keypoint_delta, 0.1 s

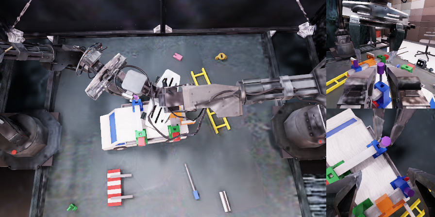R -29 632 243, -42 85 31, 37 -15 92, 67. L -80 627 267, 81 -2 -59, -59 -1 -81, 12. Camera 822, 1 94 34, 100 -1 0

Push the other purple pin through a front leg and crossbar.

R500500500498500496502499504 L499502499507499509493499490
